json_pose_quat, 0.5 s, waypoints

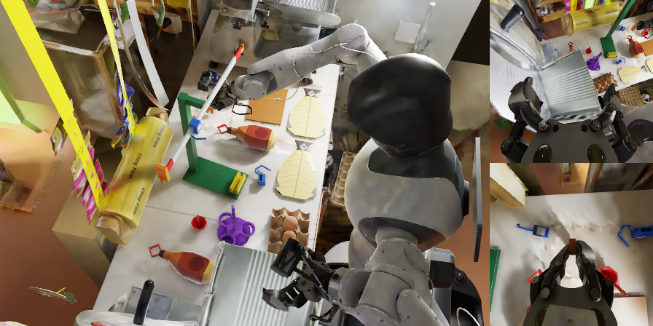R 637 -326 58, 71 -1 -71, 1 -100 2, 12. L 254 348 399, 78 -22 -58, -26 -97 2, 121. Camera 239 700 1335, 14 -53 -84, -97 -26 1
{"right": {"position": [0.637, -0.326, 0.058], "rotation": [0.007, 0.924, 0.006, 0.382], "gripper": 0.012}, "left": {"position": [0.254, 0.348, 0.399], "rotation": [0.068, 0.883, -0.110, 0.451], "gripper": 0.121}}

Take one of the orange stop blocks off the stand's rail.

{"right": {"position": [0.636, -0.327, 0.047], "rotation": [0.007, 0.924, 0.005, 0.381], "gripper": 0.000}}
